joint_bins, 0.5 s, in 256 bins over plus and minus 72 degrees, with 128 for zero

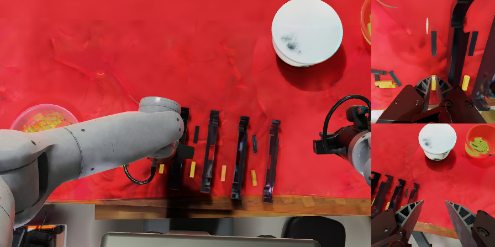R joints -93 -24 37 -105 78 22 -29, 261 -283 163, 33 5 -94, 15 -99 0, 43. L joints 62 -74 1 -56 -110 29 44, 211 73 15, -12 2 -99, -10 -100 0, 8. Camera 98 14 1086, 19 1 -98, 4 -100 0

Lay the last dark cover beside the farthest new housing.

128 128 128 128 128 128 128 137 128 128 128 128 128 128 128 55
